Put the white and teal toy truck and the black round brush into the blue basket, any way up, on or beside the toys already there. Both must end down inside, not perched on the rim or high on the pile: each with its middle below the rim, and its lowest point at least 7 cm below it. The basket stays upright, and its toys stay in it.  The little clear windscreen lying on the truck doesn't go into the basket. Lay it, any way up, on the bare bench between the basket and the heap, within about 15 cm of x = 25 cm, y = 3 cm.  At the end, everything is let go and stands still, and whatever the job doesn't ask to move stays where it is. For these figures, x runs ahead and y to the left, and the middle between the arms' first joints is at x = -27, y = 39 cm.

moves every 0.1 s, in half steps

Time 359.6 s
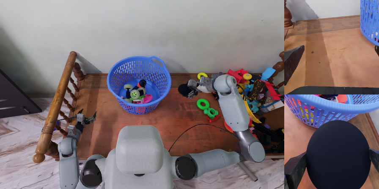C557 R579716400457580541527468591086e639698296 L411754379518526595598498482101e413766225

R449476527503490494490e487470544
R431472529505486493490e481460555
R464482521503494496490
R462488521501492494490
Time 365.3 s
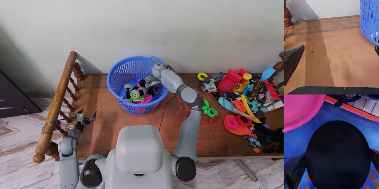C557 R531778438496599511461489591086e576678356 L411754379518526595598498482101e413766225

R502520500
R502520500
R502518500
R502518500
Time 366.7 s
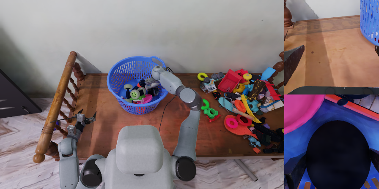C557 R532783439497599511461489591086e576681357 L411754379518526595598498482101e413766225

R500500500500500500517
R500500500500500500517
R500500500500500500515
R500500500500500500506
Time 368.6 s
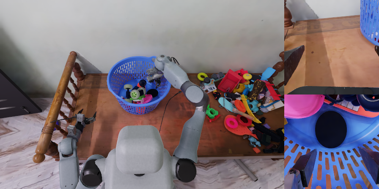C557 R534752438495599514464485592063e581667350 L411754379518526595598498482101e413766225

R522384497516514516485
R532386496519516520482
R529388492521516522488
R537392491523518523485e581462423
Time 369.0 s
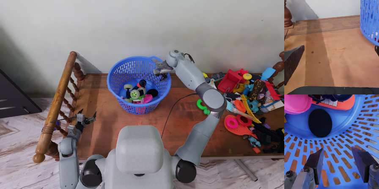C557 R541729438484594529479468593043e596658338 L411754379518526595598498482101e413766225

R541398491521518524490e579472424
R560416494521520522488
R570428497521524522492
R568452495516520518492
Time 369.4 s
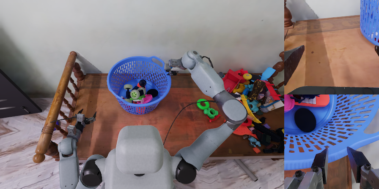C557 R555714438476586546500453588029e612657324 L411754379518526595598498482101e413766225

R560468496514516516495
R558478499512516515500
R564488500512518513500
R565496502509516511500
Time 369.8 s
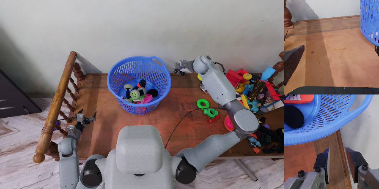C557 R569710438474579556516446583026e622662315 L411754379518526595598498482101e413766225

R569504501507516511500
R545500502507512507500
R545506502507512505500
R555510503509514507500
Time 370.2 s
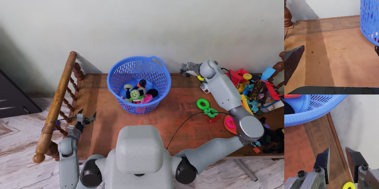C557 R580711439476574563527443578026e627667309 L411754379518526595598498482101e413766225

R573516503509518509500
R544512500505512505500
R540512501505512505500
R553514503509516507500
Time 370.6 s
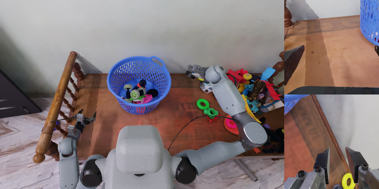C557 R591713440480569569538441571026e632673304 L411754379518526595598498482101e413766225

R571522503509520511500
R542520501505512505500
R540522501505512505500
R551520504509516507500
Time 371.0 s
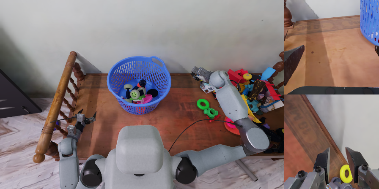C557 R603717441485564575548439562026e636679299 L411754379518526595598498482101e413766225

R569530501509520509500
R540522501507512505500
R538524501505512505500
R549526504507516507500e508514481
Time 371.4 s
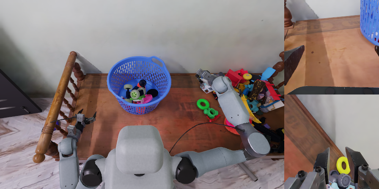C557 R613722441491559580558438553026e638684294 L411754379518526595598498482101e413766225

R565532502509520509500
R542522501507512505500
R538522501507512505500
R551528506509518507500
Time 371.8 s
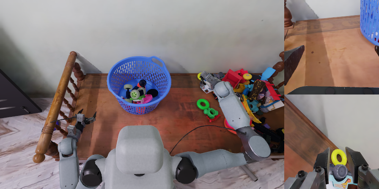C557 R624726442498554584566438542026e639688291 L411754379518526595598498482101e413766225

R565538502507522509500
R538526501505512505500
R543524503506514503500
R555528505509518505500
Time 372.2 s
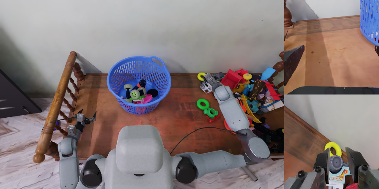C557 R634731443506549587573438530026e640691290 L411754379518526595598498482101e413766225

R565540502507520507500
R546528500505514505500
R545526502507514505500
R555528505509518507500
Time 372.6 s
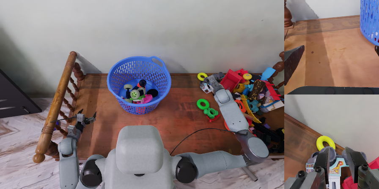C557 R644737444514545588578440518026e640692290 L411754379518526595598498482101e413766225

R569540501507522507500
R546526500505514505500
R545526502506514503500
R557528507509518505500
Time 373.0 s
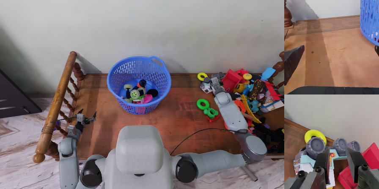C557 R655742445523541588582443505026e640693291 L411754379518526595598498482101e413766225

R563538502507520507500
R546526500505514505500
R536522501504512503500
R537518503506512503500
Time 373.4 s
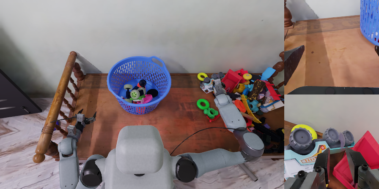C557 R663747445530538587584446495026e639693294 L411754379518526595598498482101e413766225

R534520502504510501500
R530516500502508502500
R522512501502508504500
R518508500502506502500
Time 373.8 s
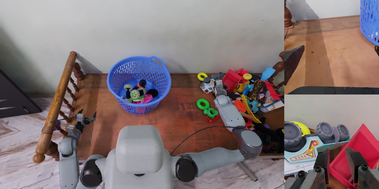C557 R669751446535537586584448488026e639693297 L411754379518526595598498482101e413766225

R514508500502504502500
R514506502502504502500
R514506502502506502500
R514504500504506501500
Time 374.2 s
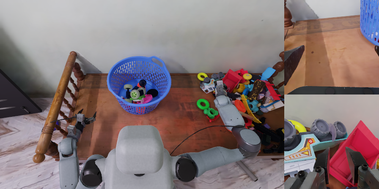C557 R671752446538536586585449484026e638693299 L411754379518526595598498482101e413766225

R510502501
R504500499
R500498502
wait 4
R506506519500498500500
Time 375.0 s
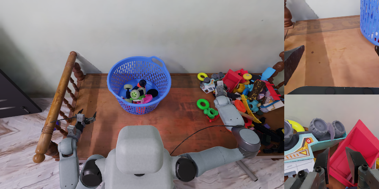C557 R672753447538535586585449483026e638693300 L411754379518526595598498482101e413766225

R513514541500496500500
R520518548500494500500
R526520545500496498500
R523512523
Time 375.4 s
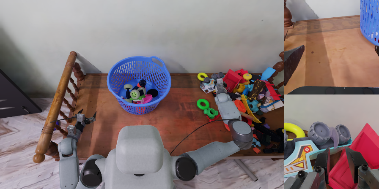C557 R675756456535535587585449487026e634694310 L411754379518526595598498482101e413766225

R517510522498498498500
R515510526
R513508527
R513508521
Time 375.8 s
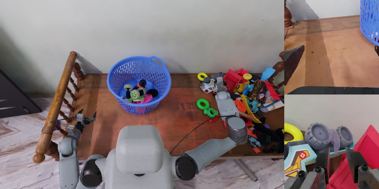C557 R677758461534536587585449488026e631695316 L411754379518526595598498482101e413766225

R512508517
R510506515
R505502507
R505502507
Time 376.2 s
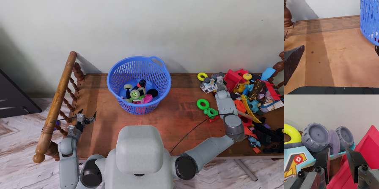C557 R678759463534536587585449488026e629697320 L411754379518526595598498482101e413766225

R505504509
R506504513
R505504511
R505502505502500500475
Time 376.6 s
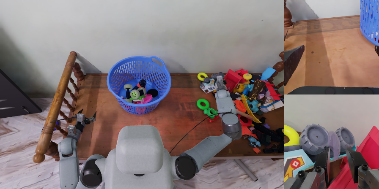C557 R679760466534535587585449488021e628698323 L411754379518526595598498482101e413766225

R502500502500500500475
R502500500500500500484
R500500500500500502488
R500500500500500502488
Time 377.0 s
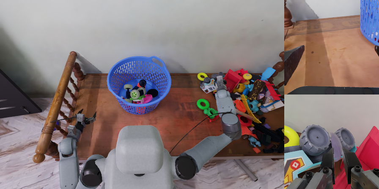C557 R679760466534535587585449488013e628698323 L411754379518526595598498482101e413766225

R502500498500500500488
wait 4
R499476492
R496454484
R489440475500498500490
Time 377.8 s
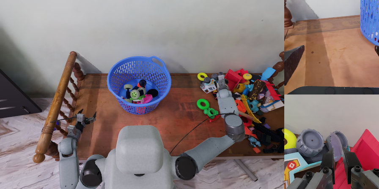C557 R679754463534535587585449488013e630695318 L411754379518526595598498482101e413766225

R476446471498496500490
R455466463496492501490
R438484459496488501490
R430496456494488503490
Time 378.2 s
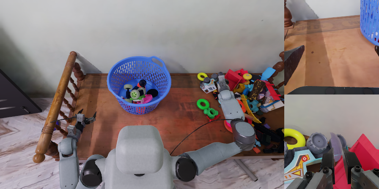C557 R672748455530537588585448493013e635691306 L411754379518526595598498482101e413766225

R452498474496492502490
R453494476498490500490
R447496462496490499490
R438498453494490501490
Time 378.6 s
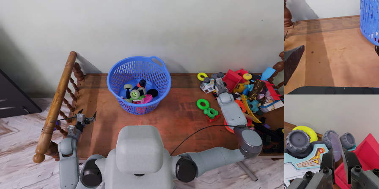C557 R663747448525540588585447500013e639692296 L411754379518526595598498482101e413766225

R448496474496492501490
R448498474496490501490
R443502465494488499490
R436504456494488501490
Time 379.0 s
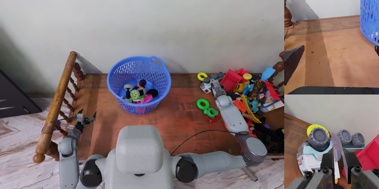C557 R655747442520542588585447506013e641694289 L411754379518526595598498482101e413766225

R450500474498492500490
R451504476498492500490
R444508469496490499490
R432512460494488501490
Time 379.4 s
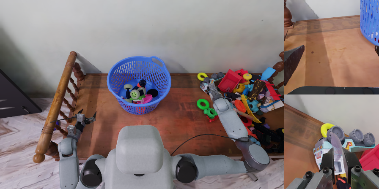C557 R644749434514545588583447514013e642698281 L411754379518526595598498482101e413766225

R451504476496490501490
R451506480498490500490
R446514473496490499490
R433522464494488499490
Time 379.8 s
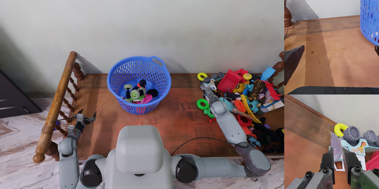C557 R634752429509548587582447521013e642701276 L411754379518526595598498482101e413766225

R453510478498492498490
R453514480498492500490
R446522475496492499490
R435530468494490499490
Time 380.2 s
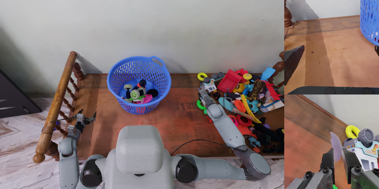C557 R624755424504550587580446527013e642704273 L411754379518526595598498482101e413766225

R455522477496492499490
R457524477496492499490
R446530473494490499490
R433538466492488499490
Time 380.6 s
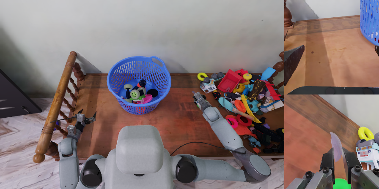C557 R615759419500552585577446533013e642705271 L411754379518526595598498482101e413766225

R457526477496492499490
R461532479496494499490
R457544477496494499490
R446554475494490499490
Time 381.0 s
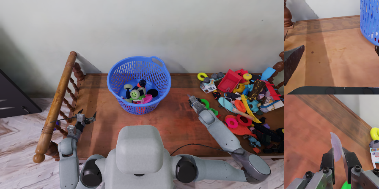C557 R608765416497554584576446537013e642705271 L411754379518526595598498482101e413766225

R466534484496494499490
R483534492
R488540498
R489550493
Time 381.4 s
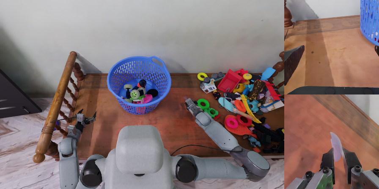C557 R602773414495555584574446540013e642702275 L411754379518526595598498482101e413766225

R496540497
R498534496
R500522498
R502518498
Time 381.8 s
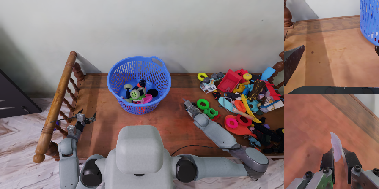C557 R601778413495555583574446540013e642700278 L411754379518526595598498482101e413766225

R502516500
R502520498
R502520498
R504520499
